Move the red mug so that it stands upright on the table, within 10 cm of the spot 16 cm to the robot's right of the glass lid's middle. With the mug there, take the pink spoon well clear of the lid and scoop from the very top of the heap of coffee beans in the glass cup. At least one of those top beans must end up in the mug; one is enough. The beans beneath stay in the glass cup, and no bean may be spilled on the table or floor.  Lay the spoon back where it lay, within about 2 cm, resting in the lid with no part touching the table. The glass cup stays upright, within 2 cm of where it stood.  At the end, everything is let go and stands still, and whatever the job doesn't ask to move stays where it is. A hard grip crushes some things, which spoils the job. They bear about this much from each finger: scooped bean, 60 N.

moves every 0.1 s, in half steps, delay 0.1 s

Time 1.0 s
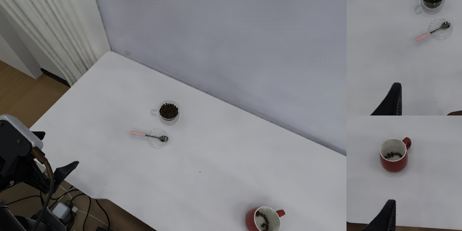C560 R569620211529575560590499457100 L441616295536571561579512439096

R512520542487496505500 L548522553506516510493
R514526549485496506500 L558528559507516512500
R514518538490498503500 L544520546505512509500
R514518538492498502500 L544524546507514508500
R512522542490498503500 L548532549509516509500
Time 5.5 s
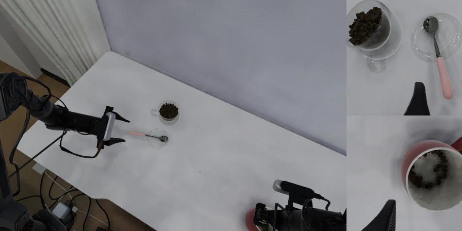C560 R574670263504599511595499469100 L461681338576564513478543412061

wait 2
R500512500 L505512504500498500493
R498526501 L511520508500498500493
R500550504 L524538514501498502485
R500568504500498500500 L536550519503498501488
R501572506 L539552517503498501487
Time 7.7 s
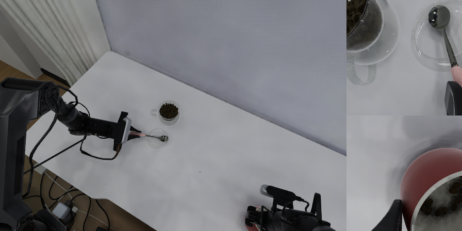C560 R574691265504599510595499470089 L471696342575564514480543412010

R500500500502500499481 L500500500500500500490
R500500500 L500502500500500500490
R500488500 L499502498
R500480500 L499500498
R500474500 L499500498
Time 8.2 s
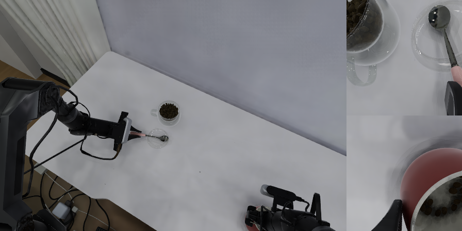C560 R574691265504599510595499469089 L471696342575564514480543412010

R500474500
R502470503
R502470503
R501468502
R499466503
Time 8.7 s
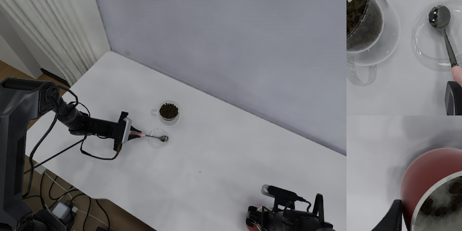C560 R574688264504599510595499470089 L471696342575564514480543412010

R499468503
R499474503
R499480503
R499482503
R499482503
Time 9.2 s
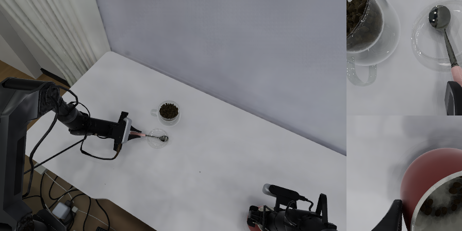C560 R574686264504599510595499470089 L471696342575564514480543412010

R499486503
R499492503
R501496502
hold
hold
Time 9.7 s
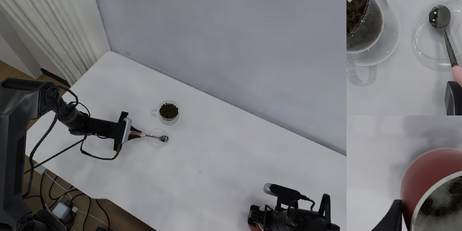C560 R574684264504599510595499470089 L471696342575564514480543412010

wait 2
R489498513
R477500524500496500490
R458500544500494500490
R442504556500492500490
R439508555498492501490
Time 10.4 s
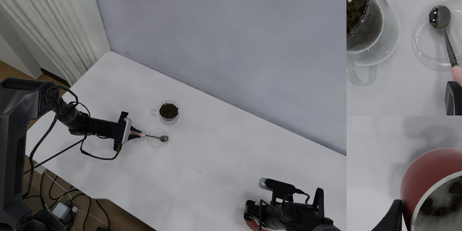C560 R570683269504599511596499473089 L471696342575564514480543412010

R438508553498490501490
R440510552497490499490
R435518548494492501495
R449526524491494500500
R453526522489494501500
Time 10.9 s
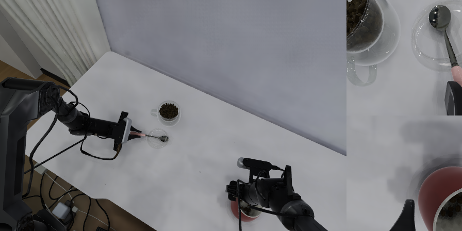C560 R558681284503599516598500481070 L471696342575564514480543412010

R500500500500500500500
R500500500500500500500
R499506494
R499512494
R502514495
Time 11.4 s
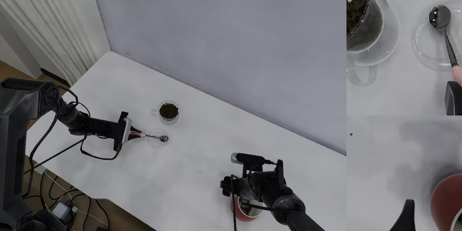C560 R555680287503599516599500483070 L471696342575564514480543412010

R502514495
R503506489497502499524
R505498481497502499524
R517486465496506500509
R526478449496510500500
R530482447495514498504
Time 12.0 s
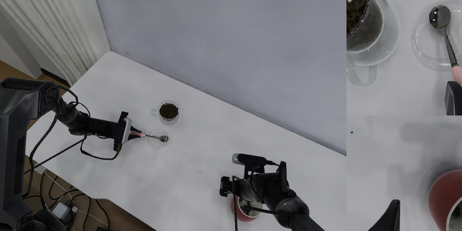C560 R556677285503599516598500482093 L471696342575564514480543412010

R527492450493514499505
R521498460493514499500
R519502464495512498500
R516504468495510498500
R514506472495506498500
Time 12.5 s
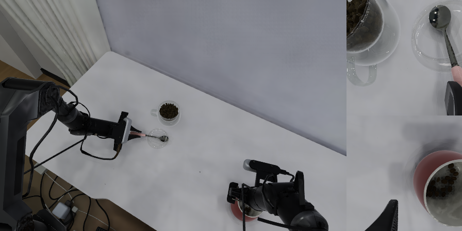C560 R560673278504599515597500474096 L471696342575564514480543412010

R512506477495506498500
R512506477495506498500
R515506473495508498500
R514506472495506498500
R511508478496504500500
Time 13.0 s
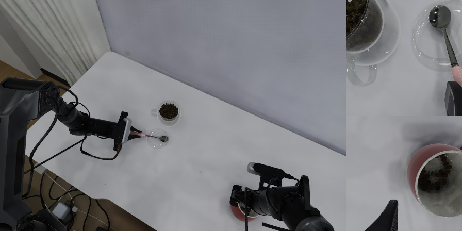C560 R561672276505599514596499471096 L471696342575564514480543412010

R507510484
R507510487
R505510488
R502510487
R502510492
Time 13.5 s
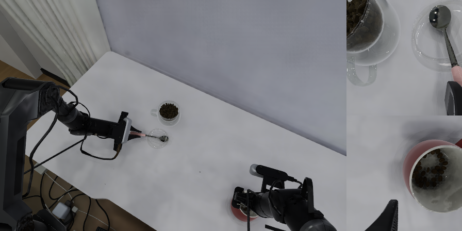C560 R562672274505599514595499470096 L471696342575564514480543412010

R502506495
R501504497
R502504499
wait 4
R500514500497498499500
R502526503497496499500
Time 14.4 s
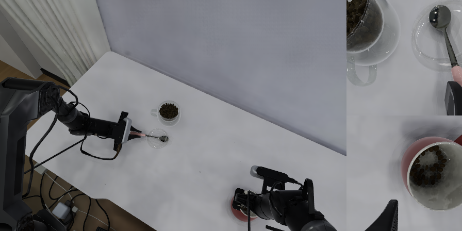C560 R563673273505599513595499469096 L471696342575564514480543412010

R504548507500492500500
R508560514502488499500
R507564517502488499500
R504562516502492499500
R504552519502494499500
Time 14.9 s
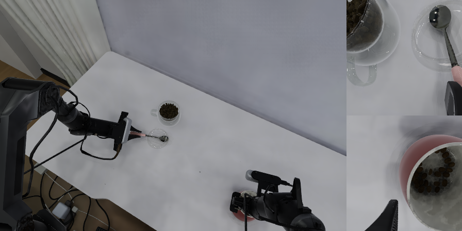C560 R563684273504599511596499473096 L471696342575564514480543412010

R505546520
R505530518
R503520514
R504508511
R503500510
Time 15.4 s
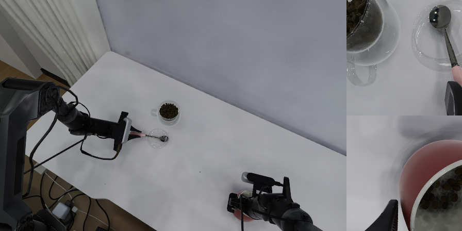C560 R563692275504599511597499474096 L471696342575564514480543412010

R503498510503498498473
R502496508503498498473
R502496508502498499480
R502498508503498501480
R502498508502498499480
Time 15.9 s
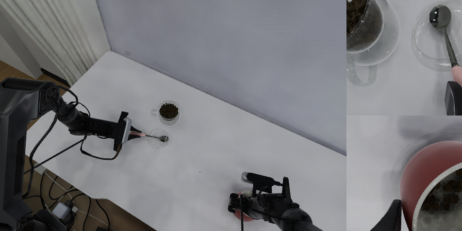C560 R564693275504599511597499475091 L471696342575564514480543412010

R499484507
R499470507
R501458506
R501446506
R500452512
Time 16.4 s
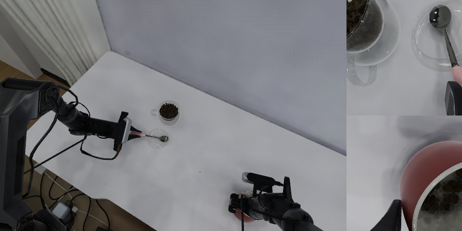C560 R564691274505599510597498475091 L471696342575564514480543412010

R500464512
R499476510
R499478510
R499478510
R497478511
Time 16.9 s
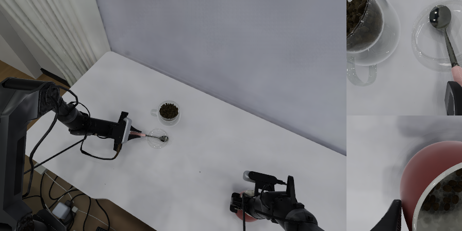C560 R564688274505599510597498476091 L471696342575564514480543412010

R499482510
R498490508
R498494505
R499498503
hold
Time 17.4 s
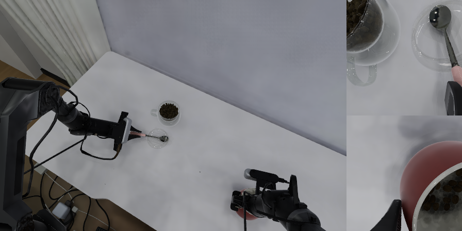C560 R564686276505599511597498476091 L471696342575564514480543412010

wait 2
R488500511
R478500522501496502490
R458502540501494502490
R442508548498490501490
R440512545497490499490
R438514544497490499490
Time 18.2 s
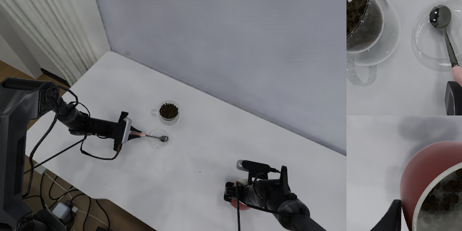C560 R558685284504599514598499480091 L471696342575564514480543412010

R439514546496492500490
R436512550496490500490
R456512532496494500490
R454510533497494499490
R450512537497492499490
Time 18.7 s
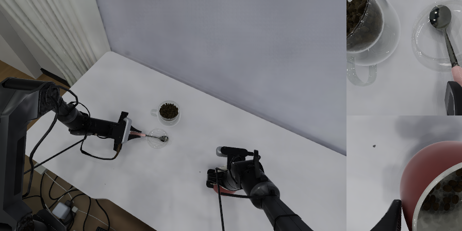C560 R547685293503599514599499487091 L471696342575564514480543412010

R440512548497492499490
R454510533498494501490
R452510534498494501490
R448514538496492500490
R448514543497492499490
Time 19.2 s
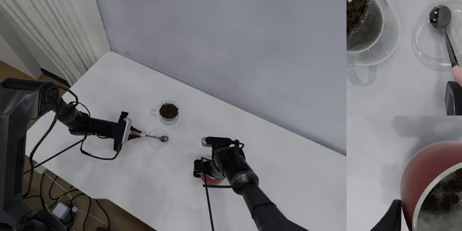C560 R538686302502599514600499492091 L471696342575564514480543412010

R447522537497490499490
R455530530497492499490
R472538516497494499490
R488540502
R496532497
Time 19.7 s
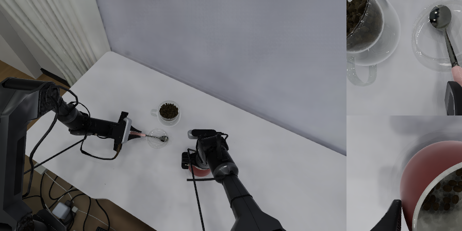C560 R528691311502599513600499498091 L471696342575564514480543412010

R497522499
R497516499
R499516498
R498516497497500499514
R498516497497500499510
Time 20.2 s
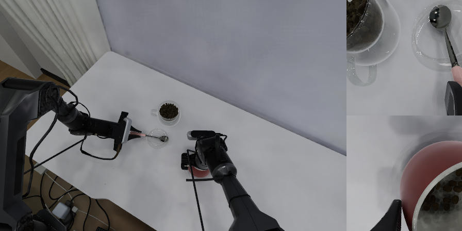C560 R528693311502599513600499498091 L471696342575564514480543412010

R500516496497500499507
R500520488
R501522486
R500520488
R500502491
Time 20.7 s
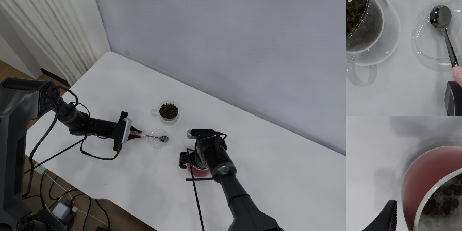C560 R528693312501599514600499498099 L471696342575564514480543412010

R501484493
R501456497
R500432500
R499428503
R499436503
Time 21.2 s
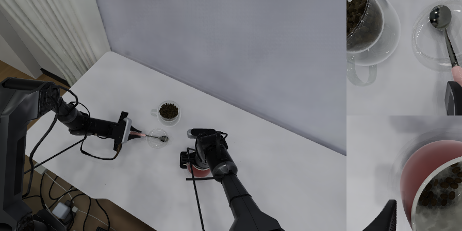C560 R528689311502599512600498498099 L471696342575564514480543412010

R497458504
R497474504
R497482504
R497484504
R497484504
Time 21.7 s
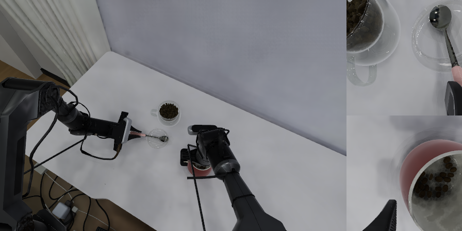C560 R528684311502599511600498497099 L471696342575564514480543412010

R497486504
R497488504
R498494501
hold
hold
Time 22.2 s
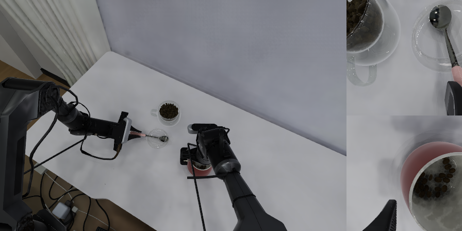C560 R528682311502599512600498498099 L471696342575564514480543412010

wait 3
R500486500 L498496501500500504491
R500472500 L498490501501500511491
R504452491 L497484502502500515491
R507436484 L497478502502500520491
R520444461503502501500 L494476501501502518491
R530462439500506500500 L489478501502502515491
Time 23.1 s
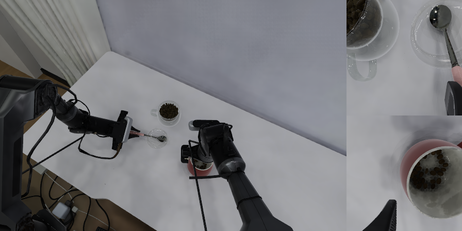C560 R528673309502599513600498498099 L470694342570570515477542412010

R530484447 L491482500501502511491
R532490447503508501500 L490486499500502509491
R538488442503510501500 L491486500501500506491
R540488448503510501500 L492488502
R540486445504510500500 L495484503
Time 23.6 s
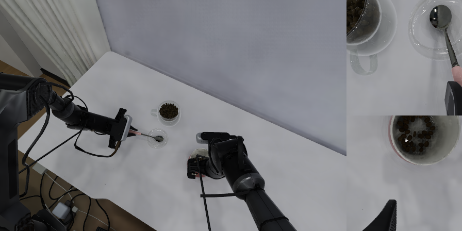C560 R533668296502599511600499496099 L467691342565574515474540412010

R542484440504508500500 L497478504
R539486446504508500500 L499478503
R540486445502508499500 L503464505501496502491
R543486442502508499500 L505450504500492500491
R539490446502508499500 L506450506502492499491
